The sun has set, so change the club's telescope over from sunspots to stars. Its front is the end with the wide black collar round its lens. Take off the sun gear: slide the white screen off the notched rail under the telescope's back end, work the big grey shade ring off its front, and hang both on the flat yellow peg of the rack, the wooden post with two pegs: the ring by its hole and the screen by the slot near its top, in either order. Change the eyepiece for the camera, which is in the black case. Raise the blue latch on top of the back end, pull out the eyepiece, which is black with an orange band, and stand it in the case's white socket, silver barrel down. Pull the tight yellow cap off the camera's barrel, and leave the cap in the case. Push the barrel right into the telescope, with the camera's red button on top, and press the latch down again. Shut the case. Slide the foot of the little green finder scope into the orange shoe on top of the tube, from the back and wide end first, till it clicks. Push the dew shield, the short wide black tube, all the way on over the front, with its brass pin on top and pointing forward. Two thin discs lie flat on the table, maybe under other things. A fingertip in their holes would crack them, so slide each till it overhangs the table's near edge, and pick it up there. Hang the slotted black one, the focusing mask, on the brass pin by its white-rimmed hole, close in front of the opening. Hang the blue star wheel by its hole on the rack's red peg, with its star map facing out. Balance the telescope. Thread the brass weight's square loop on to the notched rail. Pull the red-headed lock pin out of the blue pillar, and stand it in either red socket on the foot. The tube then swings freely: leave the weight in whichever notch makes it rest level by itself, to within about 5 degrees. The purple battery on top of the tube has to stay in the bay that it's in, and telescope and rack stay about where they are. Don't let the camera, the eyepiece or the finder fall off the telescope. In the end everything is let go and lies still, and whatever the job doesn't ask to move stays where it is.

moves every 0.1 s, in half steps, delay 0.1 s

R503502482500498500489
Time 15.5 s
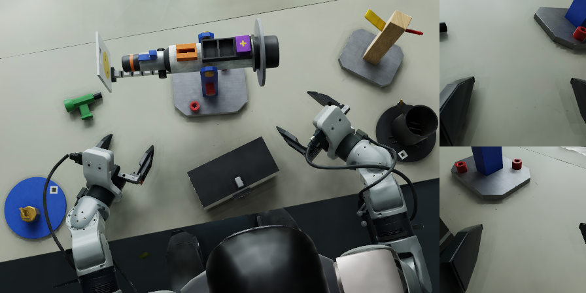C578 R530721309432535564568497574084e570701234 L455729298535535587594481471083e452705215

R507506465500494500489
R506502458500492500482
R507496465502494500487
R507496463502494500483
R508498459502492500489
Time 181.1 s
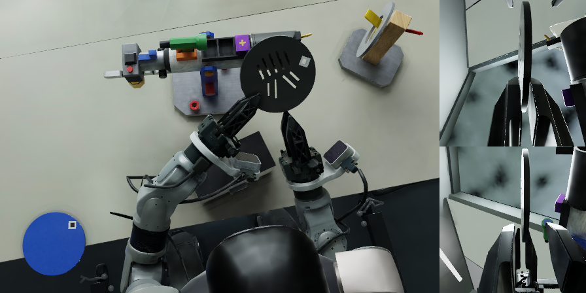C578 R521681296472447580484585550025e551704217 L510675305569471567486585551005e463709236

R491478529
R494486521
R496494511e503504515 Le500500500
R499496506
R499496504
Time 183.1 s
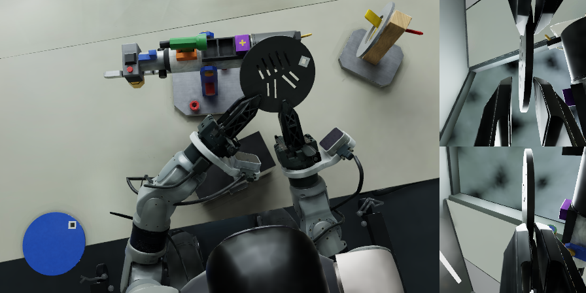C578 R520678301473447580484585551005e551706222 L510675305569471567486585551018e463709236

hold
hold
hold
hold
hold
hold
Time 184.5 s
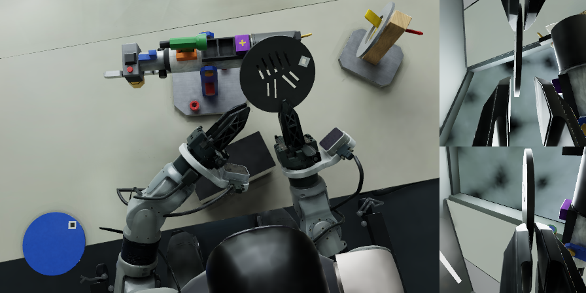C578 R520678301473447580484585551005e551706221 L503680299568473568486587548018e459708227

R513494496505522472496 L429514454466504455500
R517492495509526465496 L428512458458506443500
R523486494511536453496 L430512461455506437500
R528484493513542443496 L428518462453506434500
R532484492512548437496 L426522460456504433500
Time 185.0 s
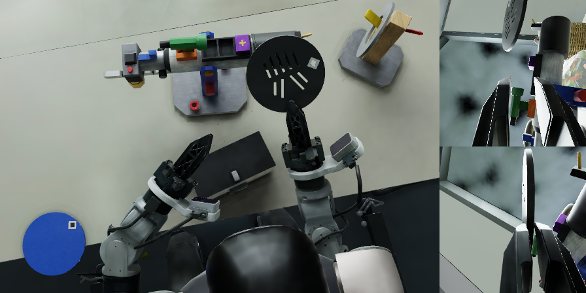C578 R523676300475449582513582555005e550705219 L490685291560471574520596521018e455706212

R532482492512548437496 L426522458460502431500
R534482494512550437496 L426522452464500430500
R536484494512550437496e512494492 L424524447467498429500
R535486496509552439496e515496495 L425526443469496427500
R535484498507552438496 L427528442472494423500
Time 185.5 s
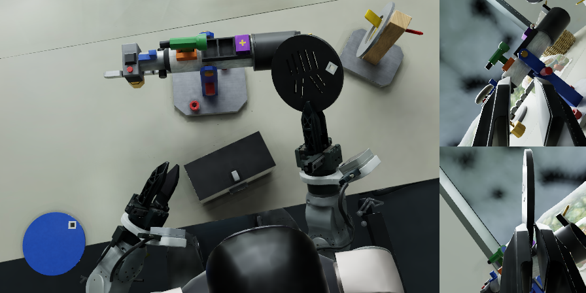C578 R530673299483453586570556544005e550704216 L474694279543469584570571491018e453698198

R537488507505552440496 L431532436474494424505
R538494513503552440496 L429536432475492424505
R540510528496550436496 L428540428479490425500
R540524538490548435496 L428542426480486423500
R530550556478534433496 L431548420482486423500
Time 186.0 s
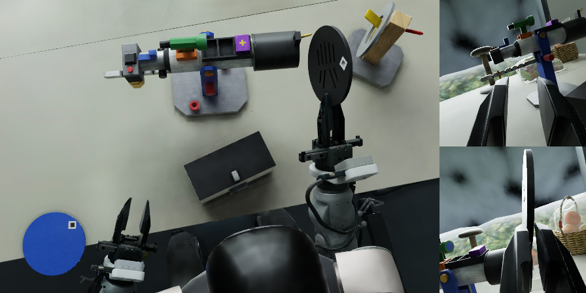C578 R537672303495457590598517514005e552705219 L461701265520465592597519486022e452692192

R522570569468524433496e543508551 L432552416482486423500
R514574568466512445496e543504551 L431556414484486424500
R510568557469506458496 L423558412482480421500
R510554543475504469496 L423562410485482416500
R508542534480502474496 L423560408488482412500
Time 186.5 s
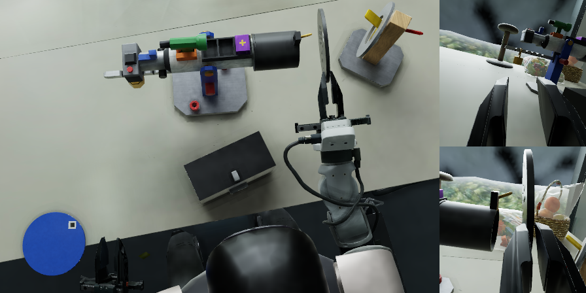C578 R537685315487480597598481509005e558706228 L447712248491473596592460497022e454689189

R511524518489504484496 L427548421497484418500
R512512510495504493496 L428548426496488422500
R511502504 L427548435498490422500
R511500504 L426548439498488422500
R510498502 L423548455502488421500
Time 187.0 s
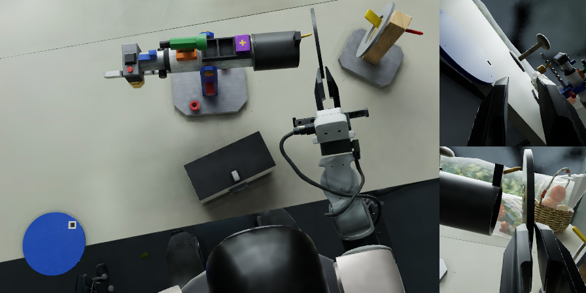C578 R537688317486486598597476510005e559706231 L433722235469486594551414504022e461688184

R510496502 L418548469502486421500
R508496501 L430538485504488436500
R506498501 L445528490503490450500
L459520492500492465500
L465516489499492473500
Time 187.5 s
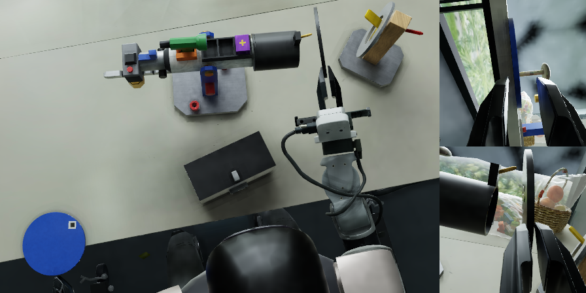C578 R538688318487486598596475509005e559706231 L420730236460497591506400499022e460692187

L476508485497494485500
L485502481495496495500
L490498480494498501500
L492498480494498501500
L492498480493498503500
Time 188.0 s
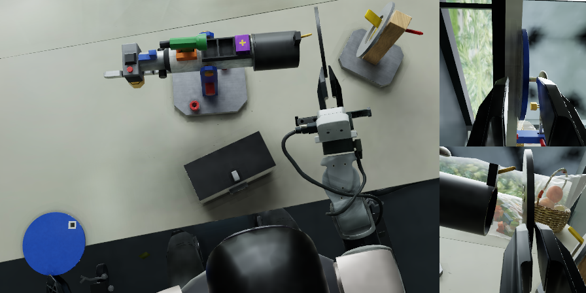C578 R539688318487485598596475509005e559706231 L418731236458499591499400498022e459693189

L491498482493496503500
L494500487
L497500493
hold
hold
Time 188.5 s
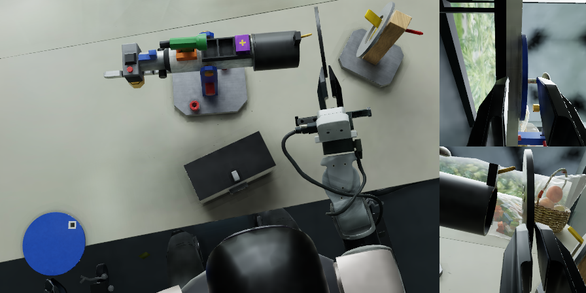C578 R539688318487485598596475509005e559706231 L418731234457501590500400501022e459693188

hold
hold
R494502499
R488504500
R482508499
R480510498
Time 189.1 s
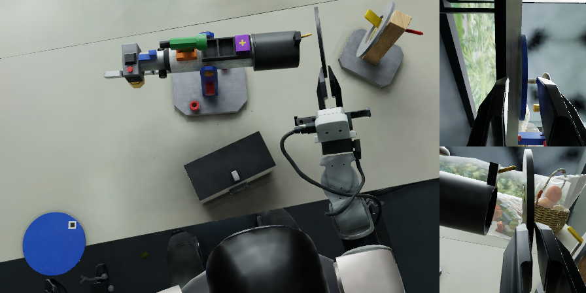C578 R538688318488485598596475508005e559706231 L418731234457501590500400501022e459693188

R482508499
R482506499
R482506499
R480508498
R478508498
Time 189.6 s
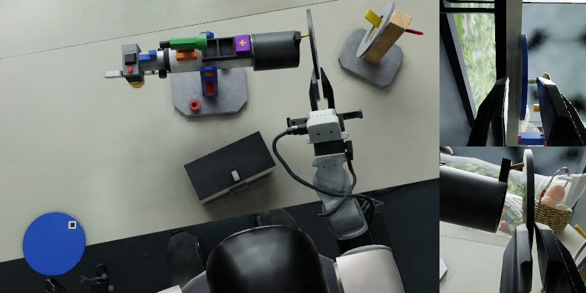C578 R535690318488485598596474508005e558707231 L418731234457501590500400501022e459693188

R480506498
R486502497
R490500498
R494500499
R494500499
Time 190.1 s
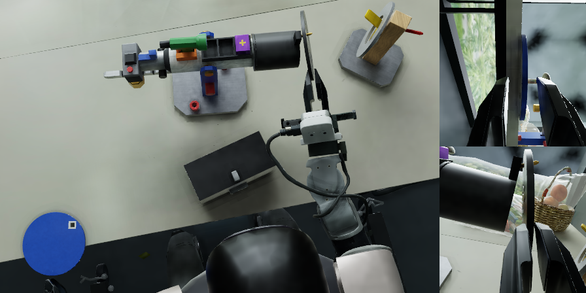C578 R533691317488485598596474508005e557707231 L418731234457501590500400501022e459693188

R494500499
R494500499
hold
hold
hold
R500500500500502500514
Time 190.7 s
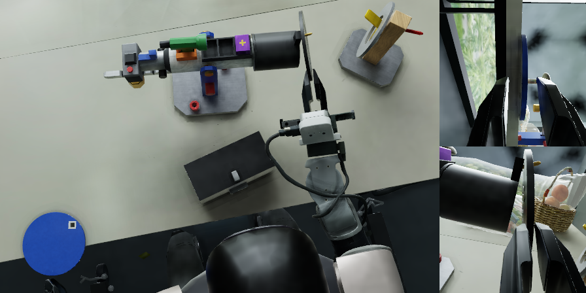C578 R533691317488485598596475508005e557707231 L418731234457501590500400501022e459693188

R500500500500502500512
R500502500500500500508
hold
hold
R500504500
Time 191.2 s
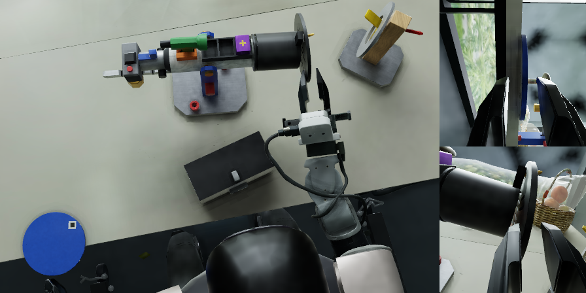C578 R533690317488485598597475508016e556707231 L418731234457501590500400501022e459693188

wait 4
L494498511
L488498522
L485498528
L490498519
L493498515
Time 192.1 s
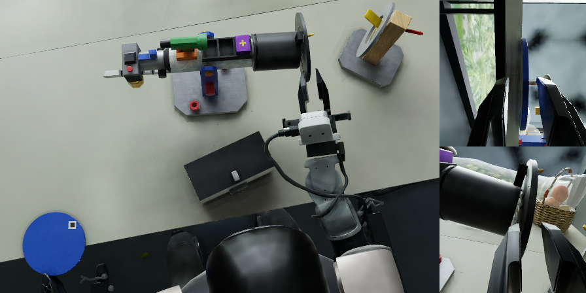C578 R532691317488485598596475508016e556707231 L416731238457502590500400502022e459694189

L493498515e510518512
L492498519e512522514
L495500517
L494498513
L495498513
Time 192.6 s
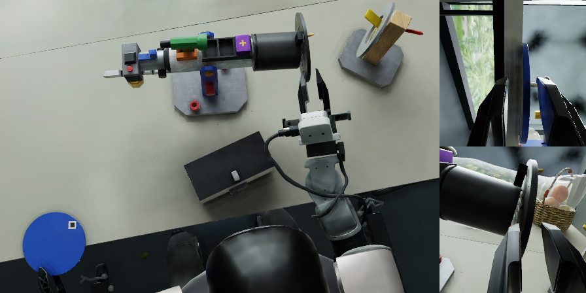C578 R532691317488485598596475508016e556707231 L414731240456501590500400501022e461696191

L497498514
L498498510e506512511
L499496508e506512509
L499498504502502500478
L499498504500502500478
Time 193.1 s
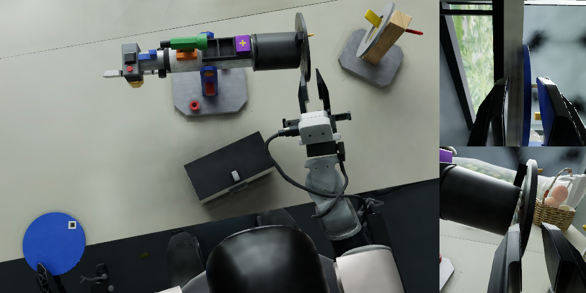C578 R533691317488485598596475508016e556707231 L413731241456501590500400501010e461698192

L501500504500502500490
L501500504
hold
hold
hold
hold
